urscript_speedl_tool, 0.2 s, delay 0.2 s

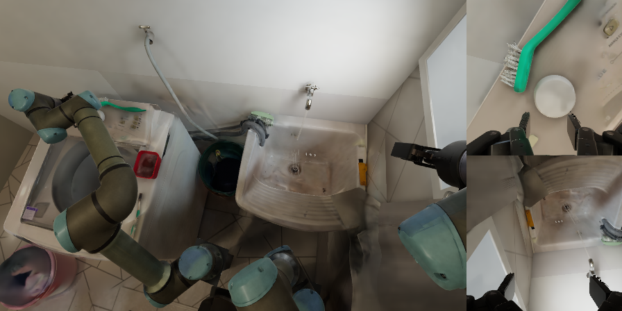R 338 488 186, 13 89 44, -94 -3 33, 87. L -767 871 597, -2 92 39, 39 36 -84, 47. Camera 1525, -9 92 39, 100 10 0

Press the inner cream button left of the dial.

speedl(in_tool([0.000, 0.000, 0.000, 0.00, 0.00, 0.00]), a=5) # right
rq_move(0) # right
speedl(in_tool([-0.120, -0.023, 0.011, 0.18, -0.53, 0.91]), a=5) # left
rq_move(255) # left
